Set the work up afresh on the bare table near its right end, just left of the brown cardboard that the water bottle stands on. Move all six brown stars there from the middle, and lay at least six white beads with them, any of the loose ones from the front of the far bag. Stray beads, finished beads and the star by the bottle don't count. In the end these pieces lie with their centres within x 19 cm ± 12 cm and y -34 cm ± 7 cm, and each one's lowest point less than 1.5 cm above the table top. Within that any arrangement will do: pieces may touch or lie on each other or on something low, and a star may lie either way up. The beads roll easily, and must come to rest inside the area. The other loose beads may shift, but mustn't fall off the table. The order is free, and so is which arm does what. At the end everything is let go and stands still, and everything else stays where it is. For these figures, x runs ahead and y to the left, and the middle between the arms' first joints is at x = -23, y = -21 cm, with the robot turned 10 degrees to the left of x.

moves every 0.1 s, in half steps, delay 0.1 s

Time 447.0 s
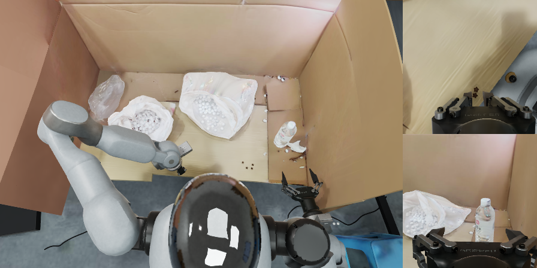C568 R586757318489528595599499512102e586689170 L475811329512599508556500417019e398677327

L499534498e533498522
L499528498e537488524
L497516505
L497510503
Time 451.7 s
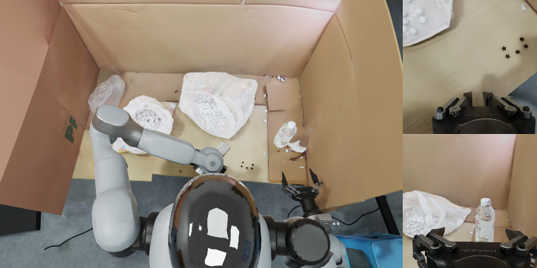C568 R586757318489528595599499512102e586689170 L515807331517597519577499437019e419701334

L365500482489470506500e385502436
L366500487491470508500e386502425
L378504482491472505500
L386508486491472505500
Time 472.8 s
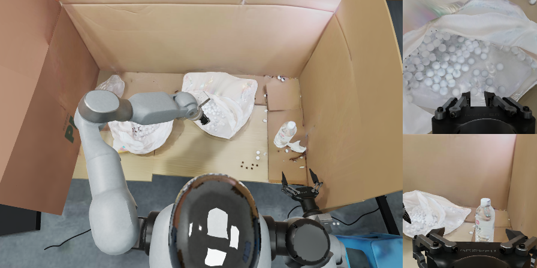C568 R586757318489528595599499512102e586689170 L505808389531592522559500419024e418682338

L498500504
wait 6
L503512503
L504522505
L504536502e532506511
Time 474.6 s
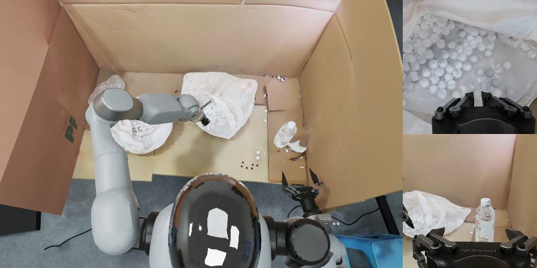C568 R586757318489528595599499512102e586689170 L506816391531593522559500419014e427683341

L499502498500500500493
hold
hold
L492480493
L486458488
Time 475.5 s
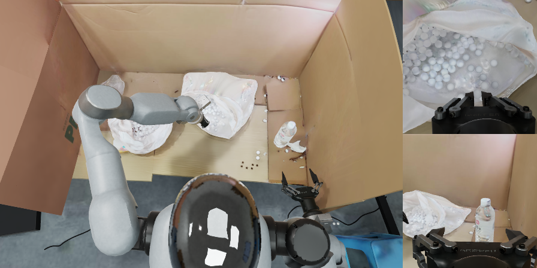C568 R586757318489528595599499512102e586689170 L506805383530592524560501420014e421675339

L589496385e538506513
L590498389
L600498407499502496490
L610498420
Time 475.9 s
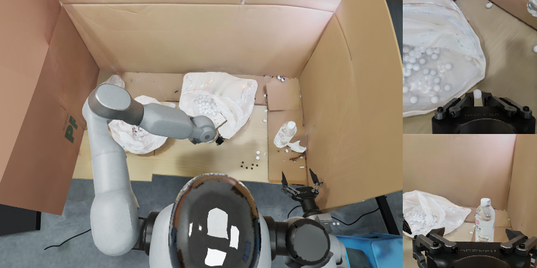C568 R586757318489528595599499512102e586689170 L523803362531592524560501420014e429677341

L620500448502502496490
L627500470e575572504
L607520493e563588496
L592540500
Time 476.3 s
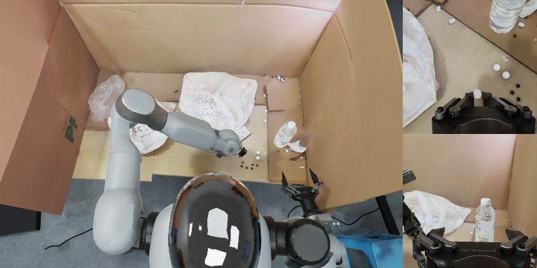C568 R586757318489528595599499512102e586689170 L547804351533591524558500419014e444687343

L554554510502498499490
L528556516e520562487
L505546516e500554487
L506530508
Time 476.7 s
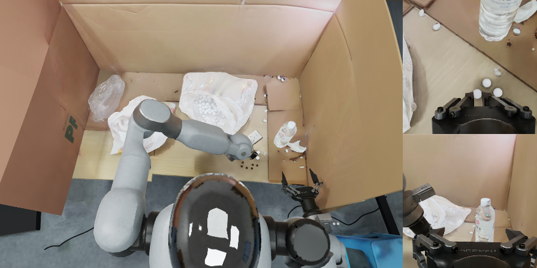C568 R586757318489528595599499512102e586689170 L557814352534591525558500419014e453700341

L506510508500500497514
L504502502502500499511
L501500502500500500509
Le496510498
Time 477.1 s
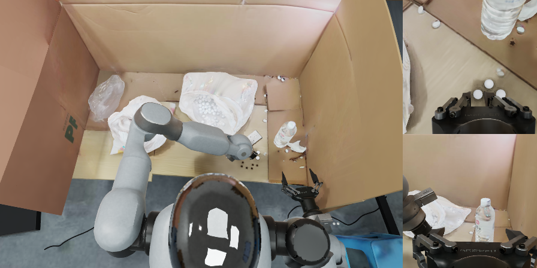C568 R586757318489528595599499512102e586689170 L558817353534591525559500419023e453703340

Le496510498
hold
hold
hold
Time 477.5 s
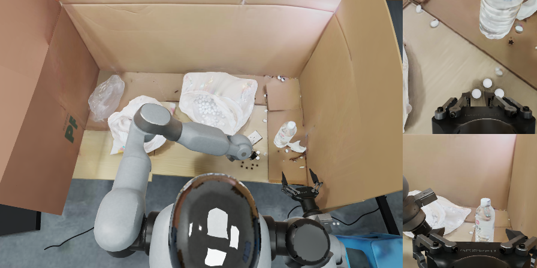C568 R586757318489528595599499512102e586689170 L558817353534591524558500419024e453704340

hold
hold
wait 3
L492480493
L486462488
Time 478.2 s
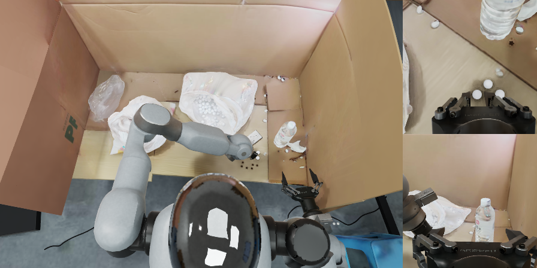C568 R586757318489528595599499512102e586689170 L558816353534591525559500419024e451703340

L459436484500504497500
L434422481502506496500
L405446500503506497500e391458498
L396474504500508497500
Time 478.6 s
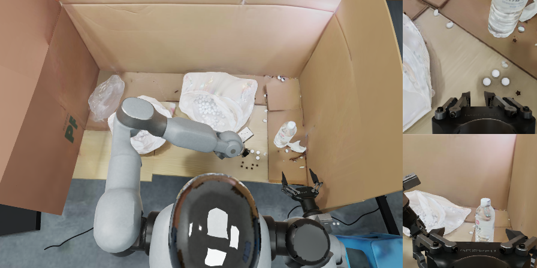C568 R586757318489528595599499512102e586689170 L546805353535590526558501418024e438696341

L397494541499508498500
L415498570500508497500
L439500603502504499500
L453504620503504500500e497460503
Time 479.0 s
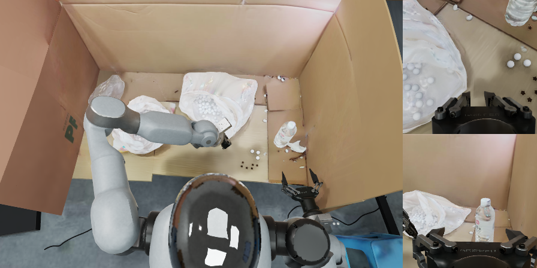C568 R586757318489528595599499512102e586689170 L528803363539589523553499415024e421690338

L471508621e518468509
L473516614504502499500
L490526570
L494534538
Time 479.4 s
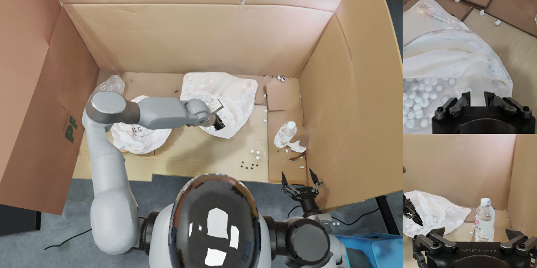C568 R586757318489528595599499512102e586689170 L523805384541588524550500413024e422685339

L504526502e523502507
L502510499e514492504
hold
hold
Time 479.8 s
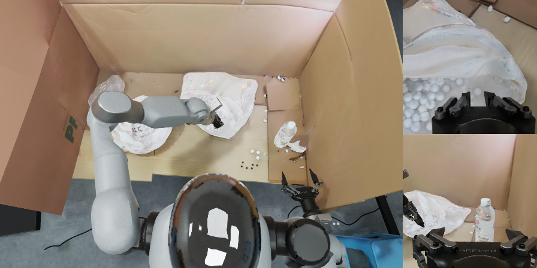C568 R586757318489528595599499512102e586689170 L522809387541588524550500414024e425686340

hold
hold
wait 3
L503510500
L504522502
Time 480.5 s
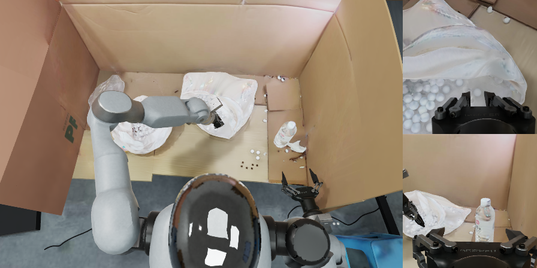C568 R586757318489528595599499512102e586689170 L523809387541588524550500414024e426686340

L506534501
L506540501
L504530502
L501522502
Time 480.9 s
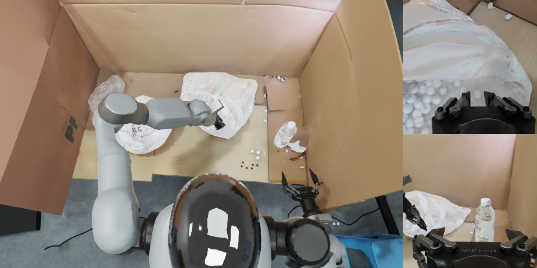C568 R586757318489528595599499512102e586689170 L525814387541588524550500413024e429690340

L498512501500500500482
L499506498498500501482e510494502
L499502498498500501489e508492504
L500502500500502500493
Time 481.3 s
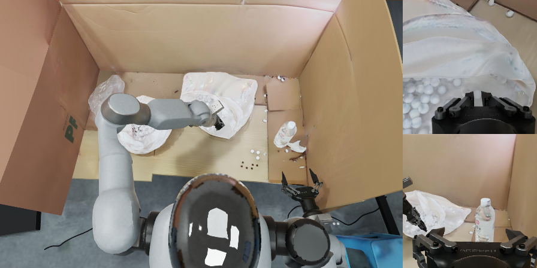C568 R586757318489528595599499512102e586689170 L525816388541588523550500414014e430691341

L497502500500500500493
L497502500500500500493
hold
hold
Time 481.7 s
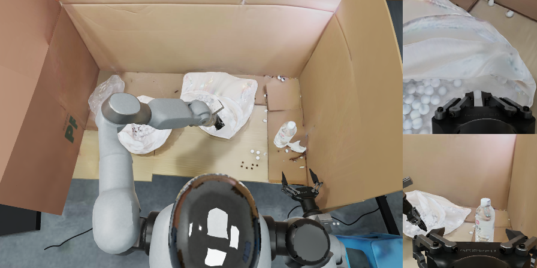C568 R586757318489528595599499512102e586689170 L525816388541588523550500413014e430690341

hold
L489480493
L480460488
L483436457501498502490
L493424421500496503490
L526448379496498501490
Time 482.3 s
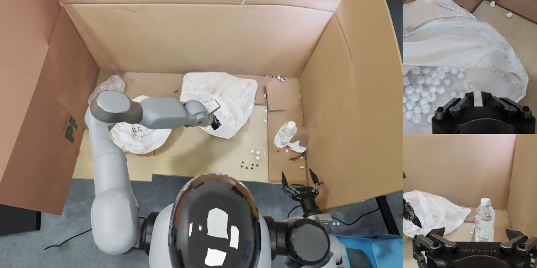C568 R586757318489528595599499512102e586689170 L520808383539589525552501415014e424685340

L547476367
L569494365497500500490
L583496380497498500490
L607496404497498500490
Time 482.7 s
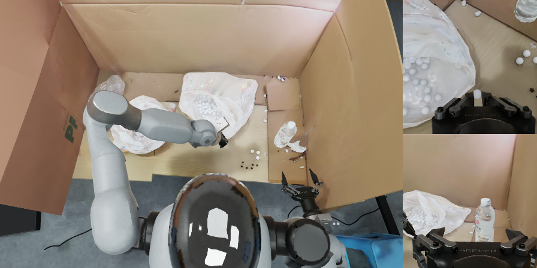C568 R586757318489528595599499512102e586689170 L529803360537590526555501417014e426685340

L616500427497496500490
L610518455497496500490
L592538477e581576492
L555552502501496502490e549578484
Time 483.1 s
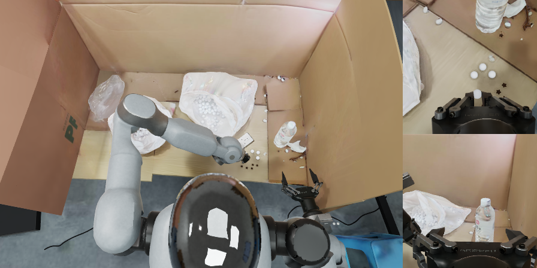C568 R586757318489528595599499512102e586689170 L551806345536590524557499418014e443694342

L529558507498494501490
L510546512
L508532509
L502516506501500502514e499524493
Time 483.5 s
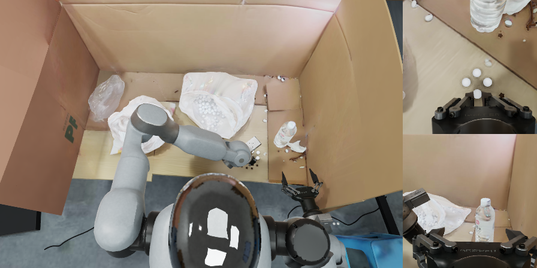C568 R586757318489528595599499512102e586689170 L557816346535591524559499419014e450705339

L501504502501500502511e495520494
L502498499499500498509
L503498503
hold
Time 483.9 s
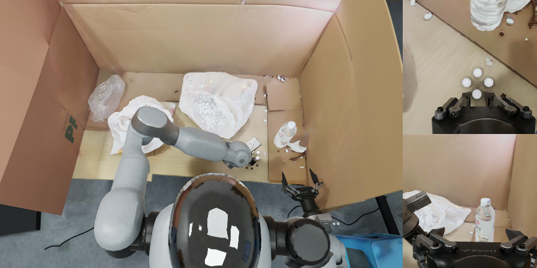C568 R586757318489528595599499512102e586689170 L557817346534591525559500419024e450708338

hold
hold
L493476495
L486456488
L452434495
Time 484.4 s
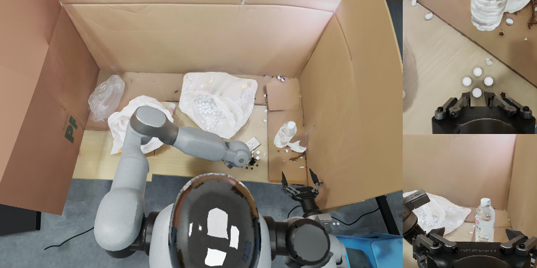C568 R586757318489528595599499512102e586689170 L556814346534591525559500419024e447706339

L422424501498500501500
L399448530
L398476549498502501500
L394498575
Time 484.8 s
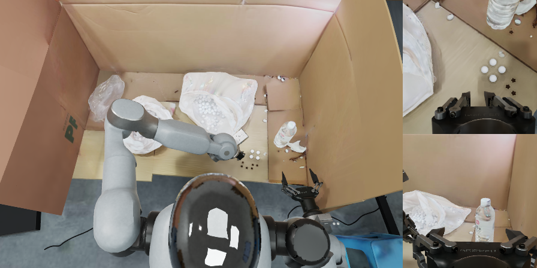C568 R586757318489528595599499512102e586689170 L539803350534591524559499419024e432697340

L407500592500500503500
L418500609500498503500
L426502621499498506500e486448501
L437508620e506452508
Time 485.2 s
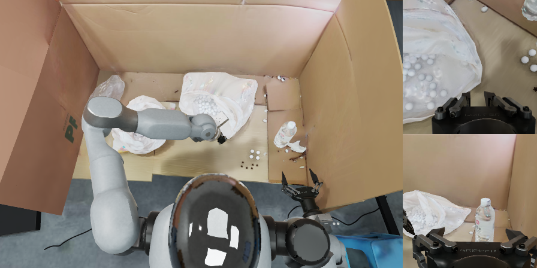C568 R586757318489528595599499512102e586689170 L522803368533592522558498419024e419690337

L442512619
L462526574
L481534541
L499524508e528490509
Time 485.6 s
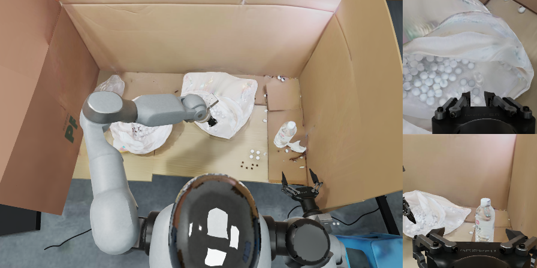C568 R586757318489528595599499512102e586689170 L513806386531592523559500419024e421685339

L496510501e519482508
L495498507
hold
hold
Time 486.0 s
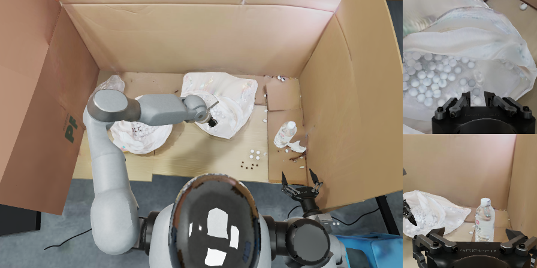C568 R586757318489528595599499512102e586689170 L513808387531592522559500419024e424684340

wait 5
L501512502
L503524503
L503536500e530504509
L503542500e536506510
L499530506
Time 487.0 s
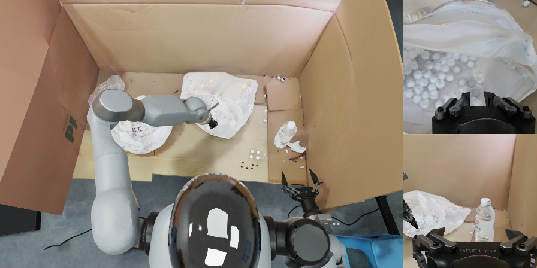C568 R586757318489528595599499512102e586689170 L514812387531592522559500419024e427684340

L498520507
L500512500498500501482
L500506497498500501482
L497504497498500501489e510490502
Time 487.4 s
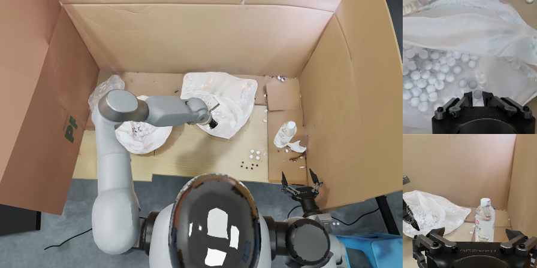C568 R586757318489528595599499512102e586689170 L515816388531592522559500419018e430686341

L497504497500500500494e510490502
L497502500500500500494
L497502497498500501494
hold
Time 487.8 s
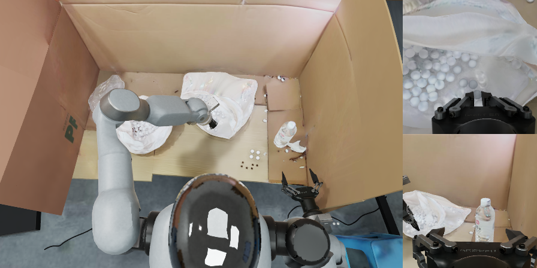C568 R586757318489528595599499512102e586689170 L514817388531593522559500419014e431685341

hold
hold
L493480495
L487460490
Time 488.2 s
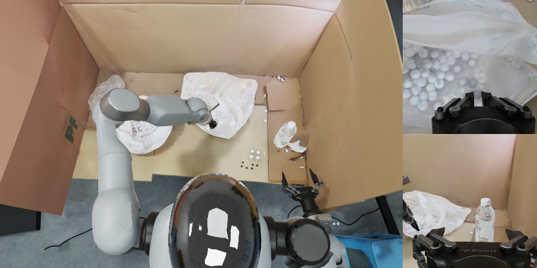C568 R586757318489528595599499512102e586689170 L514817388530593522559500419014e431685341

L496438460
L511426427503500497490
L549448394501504494490
L566476381499504496490e512490503
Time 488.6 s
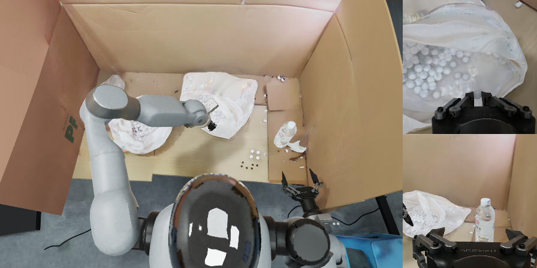C568 R586757318489528595599499512102e586689170 L513805379530592524560501420014e425677340

L581492381e536510510
L589496390500504497490
L605498420
L614500444502502496490
